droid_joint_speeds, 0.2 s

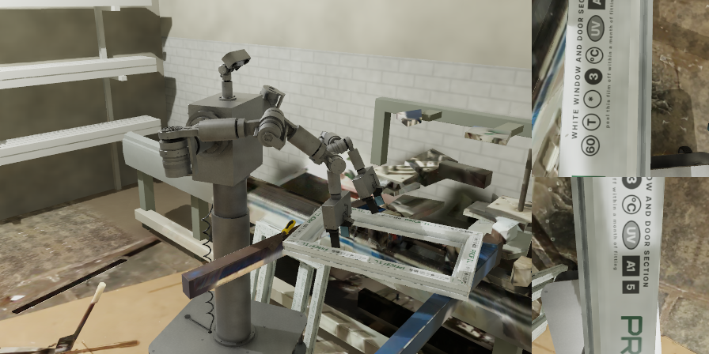R joints 6 103 104 44 -22 46 35, 505 -144 1069, 16 -1 -99, -12 -99 0, 82. L joints 23 87 -15 -72 -39 81 -60, 573 198 1064, 47 -3 -88, -9 -100 -1, 81. Torso joints 141. Base. Camera 826 -1622 1840, -35 87 -34, 93 38 0

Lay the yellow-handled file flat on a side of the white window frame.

[0.00, 0.00, 0.00, 0.00, 0.00, 0.00, 0.00, 0.00, 0.00, 0.00, 0.02, -0.07, -0.08, 0.01, 0.08, 0.00, 0.000, 0.000, 0.000, 0.00]
